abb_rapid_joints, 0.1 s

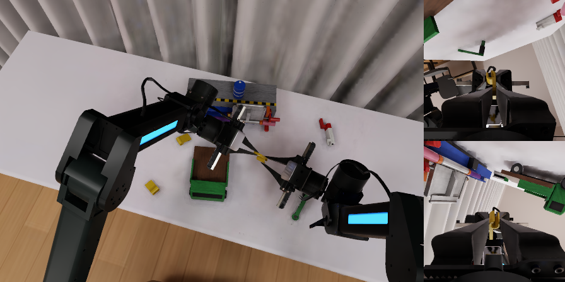R joints 0 128 45 55 -64 -47, 396 -86 105, 37 91 -19, -90 29 -33, 14. L joints -18 141 96 -28 72 93, 407 -47 123, -20 -94 -29, 90 -29 33, 4. Camera 149 6 763, 38 7 -92, 20 -98 0
T_ROB_R: MoveAbsJ [-0.2,128.2,44.7,54.6,-64.5,-46.6], vmax, fine, tool0;
T_ROB_R: g_MoveTo 14.4;
T_ROB_L: MoveAbsJ [-18.1,140.6,95.6,-27.6,71.8,92.9], vmax, fine, tool0;
T_ROB_L: g_MoveTo 3.9;

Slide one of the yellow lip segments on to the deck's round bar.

T_ROB_R: g_MoveTo 0.0;
T_ROB_L: MoveAbsJ [-18.1,140.5,95.6,-27.7,71.6,92.8], vmax, fine, tool0;
T_ROB_L: g_MoveTo 0.0;
